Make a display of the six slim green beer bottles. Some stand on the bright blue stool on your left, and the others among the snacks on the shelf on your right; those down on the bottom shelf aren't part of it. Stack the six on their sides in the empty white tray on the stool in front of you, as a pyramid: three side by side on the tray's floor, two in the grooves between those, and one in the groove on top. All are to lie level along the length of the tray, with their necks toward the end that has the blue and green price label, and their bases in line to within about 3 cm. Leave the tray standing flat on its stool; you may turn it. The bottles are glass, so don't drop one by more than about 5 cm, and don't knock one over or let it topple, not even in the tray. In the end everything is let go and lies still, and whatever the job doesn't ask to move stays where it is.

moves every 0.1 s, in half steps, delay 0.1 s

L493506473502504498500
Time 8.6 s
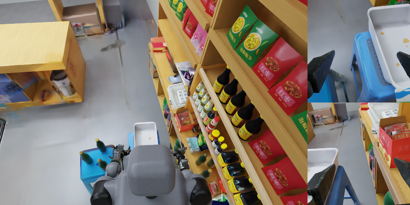C555 R548845389481527594598500520089e582789235 L446849381509559580599499489088e430791230

L485510443504508496500
L477520422502508496500e447440440
L479516422502508496500e447438444
L481516424502510498500
L487512443500506498500
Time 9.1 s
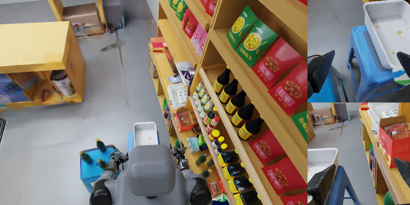C555 R548845389481527594598500520089e582789235 L442851366518554582598495481088e422781220

L481514444500506498500
L479508438504508496500
L469518423502508498500
L477516442
L474512445500506500500
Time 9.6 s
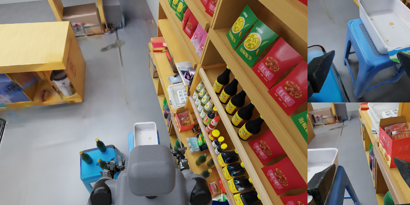C555 R548845389481527594598500520089e582789235 L438854351524552582597493476088e417770211

L469506441502510498500
L458514428500510498500
L470512447
L462512452502506500500
L456508451504510500500
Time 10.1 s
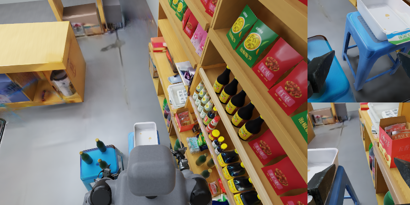C555 R548845389481527594598500520089e582789235 L432854340531549581595492469088e414761207

L441518440502510502500
L459514456500506502500
L452518465500506502500
L444514470504512500500
L424522466504512502500
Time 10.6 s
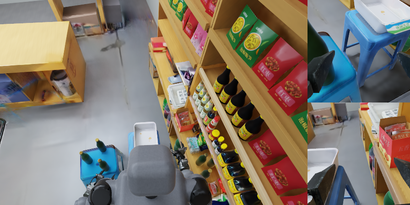C555 R548845389481527594598500520089e582789235 L420856329540546580591492459088e407757208

L445516478502508502500
L445520490502508504500
L440522501506512501500
L426528504504512504500
L444524502502508504500e491536531
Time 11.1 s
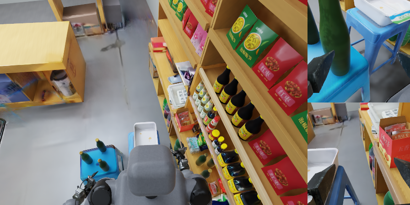C555 R548845389481527594598500520089e582789235 L405861326547543577586496450088e400760215

L457520507502506502500e501538526
L461518512504506502500
L460516517504504502500
L469514512502504502500
L477512507e508528519
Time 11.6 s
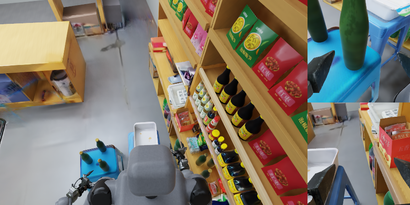C555 R548845389481527594598500520089e582789235 L397864328551542576584498445088e398767222

L481508506500504502500e514530515
L481506508
L481506510
L485506506502502500500
L487506506502504500500
